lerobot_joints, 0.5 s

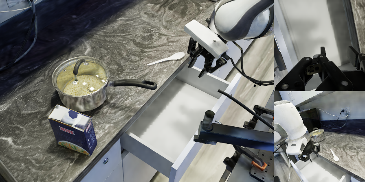R joints -2 -6 -2 -157 29 161 73, 436 -25 64, 21 16 -96, 95 -28 16, 44. Camera 226 634 699, 38 -55 -75, -83 -56 0
{"j1.pos": -1.9, "j2.pos": -6.1, "j3.pos": -2.1, "j4.pos": -157.2, "j5.pos": 29.4, "j6.pos": 160.8, "j7.pos": 72.9, "grip.pos": 51}

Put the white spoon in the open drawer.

{"j1.pos": -4.5, "j2.pos": 7.3, "j3.pos": -2.7, "j4.pos": -134.6, "j5.pos": 5.4, "j6.pos": 145.9, "j7.pos": 105.8, "grip.pos": 46}
